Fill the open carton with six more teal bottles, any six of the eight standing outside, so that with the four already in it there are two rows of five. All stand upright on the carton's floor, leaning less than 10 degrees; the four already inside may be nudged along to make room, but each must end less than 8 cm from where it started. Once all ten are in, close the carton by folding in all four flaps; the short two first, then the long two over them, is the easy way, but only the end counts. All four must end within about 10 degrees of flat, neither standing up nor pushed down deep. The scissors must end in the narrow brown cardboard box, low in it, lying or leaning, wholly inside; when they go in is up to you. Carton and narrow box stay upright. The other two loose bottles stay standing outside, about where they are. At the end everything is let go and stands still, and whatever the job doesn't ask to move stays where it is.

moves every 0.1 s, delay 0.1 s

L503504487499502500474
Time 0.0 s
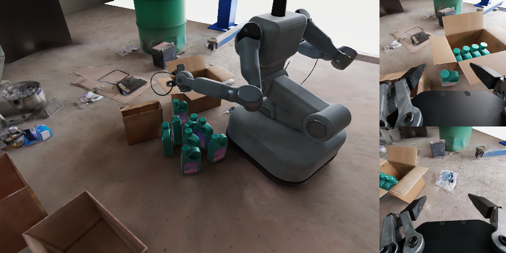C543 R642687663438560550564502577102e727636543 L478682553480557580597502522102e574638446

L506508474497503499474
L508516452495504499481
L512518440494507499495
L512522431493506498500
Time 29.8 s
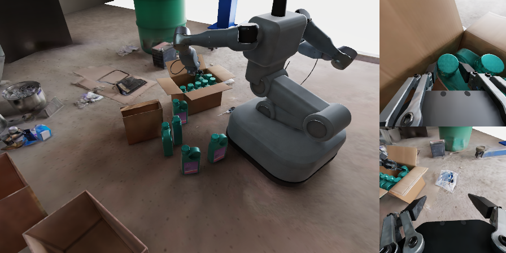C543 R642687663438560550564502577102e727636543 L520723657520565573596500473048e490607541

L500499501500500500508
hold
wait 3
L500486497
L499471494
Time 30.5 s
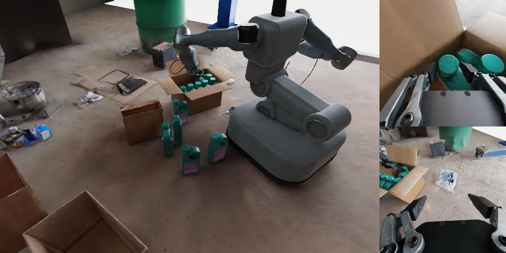C543 R642687663438560550564502577102e727636543 L521721657520565573596500473056e490605539

L493462483
L491463470500499500500e494467464
L485478449499498500519e496473452
L482489438499498500519
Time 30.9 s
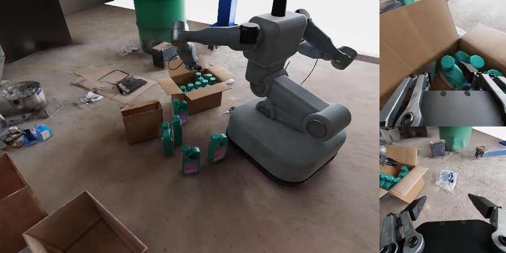C543 R642687663438560550564502577102e727636543 L515707646518565574597501475062e488596524

L479498430498497500514
L480497432499497500500
L479496432499497499500
L478497432499497499500
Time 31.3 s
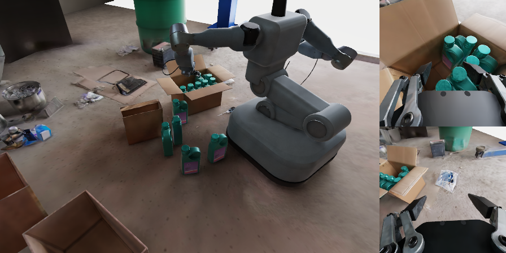C543 R642687663438560550564502577102e727636543 L506707617516566573598500479075e493593496

L477497433499497500500
L477498433499496500500
L476498435500496500500
L475498435500496500500
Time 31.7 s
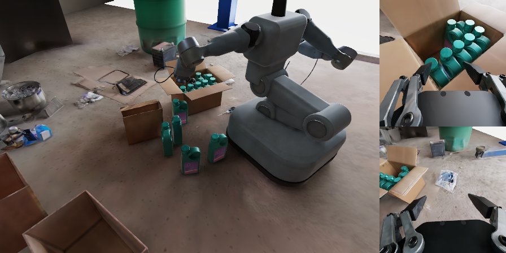C543 R642687663438560550564502577102e727636543 L498707588514568572598499482075e509598466

L471498435499495501500
L471499433499495501500
L472500431499496501500
L471501429498496501500
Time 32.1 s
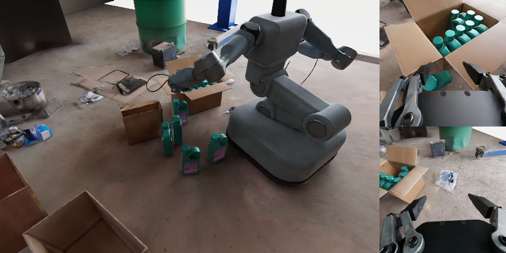C543 R642687663438560550564502577102e727636543 L488705562510568573599500487075e528602449

L471502429498495501500
L471502428498495501500
L472503427498496500500
L472502427498496500500e516505493
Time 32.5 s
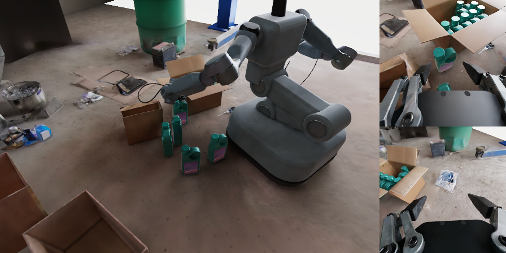C543 R642687663438560550564502577102e727636543 L478705534507568573600500491075e538601443

L472502426498495500500e514507495
L471501427498495501500
L471501430498495501500
L473501432498495501500
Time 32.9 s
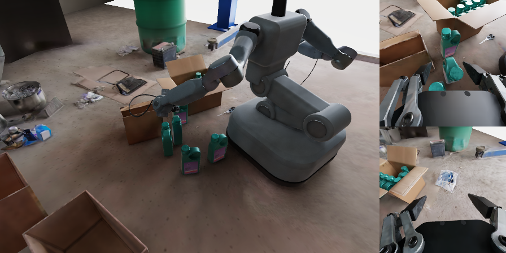C543 R642687663438560550564502577102e727636543 L468705506503570572600500495075e541603442

L479510451498497500500
L484517469498497500500
L492522492
L498526504
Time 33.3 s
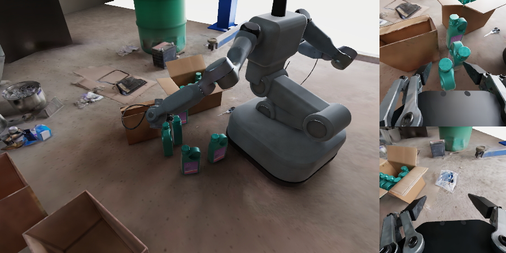C543 R642687663438560550564502577102e727636543 L462711492500571570600500499075e538606444

L501517507
L501506501
L500502498
hold
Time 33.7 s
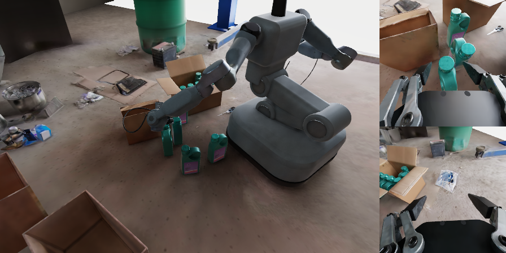C543 R642687663438560550564502577102e727636543 L462715494500571570600500499075e536609445

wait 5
L500510504
L501521509500501500500
L501523512
L500521511
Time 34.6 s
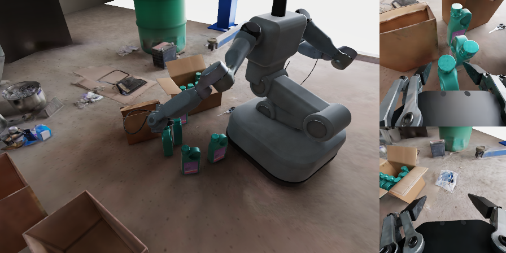C543 R642687663438560550564502577102e727636543 L462721497501571570600500498075e534612447

L500512507500500500460e500514503
L500504502500500500460e503509501
L499499500501499500460
L499499500501500500460
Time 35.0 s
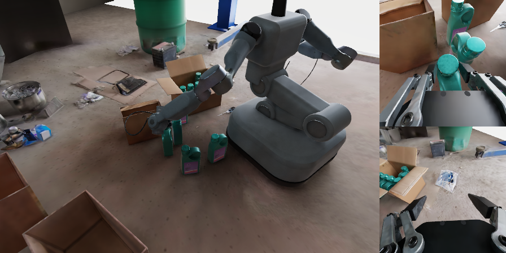C543 R642687663438560550564502577102e727636543 L462725499501571570600500498048e534616448

L500499500501500500460
L500500500500500500460
L500485500
L500471500
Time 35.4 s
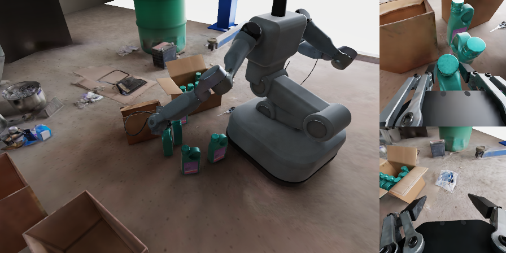C543 R642687663438560550564502577102e727636543 L462723498501571570600500498048e535613447

L500450502
L502437502
L500428502
L500426503
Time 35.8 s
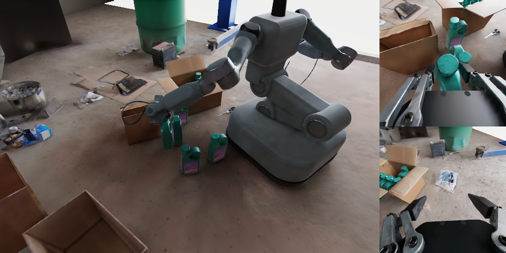C543 R642687663438560550564502577102e727636543 L462700498502572570600499498048e541603442

L500426503
L500426504
L502429514501499501490
L505433525
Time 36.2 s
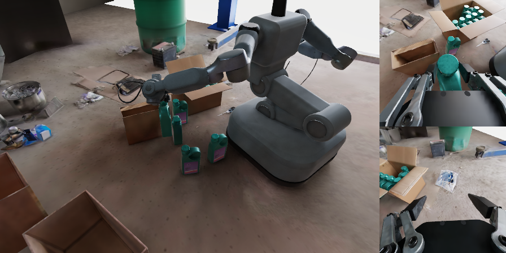C543 R642687663438560550564502577102e727636543 L462671500500571570600499500048e549594439

L512448544500499501490
L516462558500498501490
L522479568501499500490e509511497
L523491571501499500490e503521499
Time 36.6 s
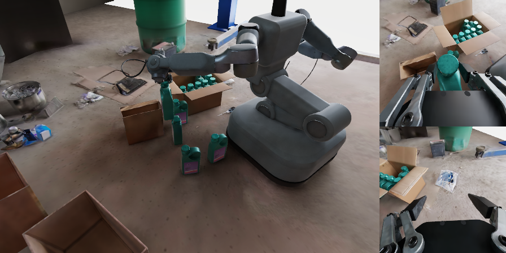C543 R642687663438560550564502577102e727636543 L467656520497572570600499505048e554591437

L522495573501499501490
L524498573501499501490
L525498573501499500490
L526499572500499500490
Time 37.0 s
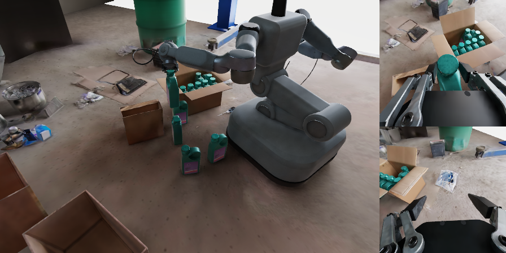C543 R642687663438560550564502577102e727636543 L473655548493571570599500510048e550597439

L525499571500499500490
L526499571501499500490
L525500570501498500490e455495521
L525501570500498500490e448490528
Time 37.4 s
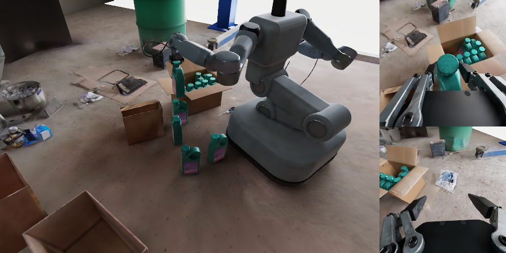C543 R642687663438560550564502577102e727636543 L480654577488570570599500516048e534600446

L526505567499499500490
L525504567500499499490
L524505567499498499490
L522505567499498500490
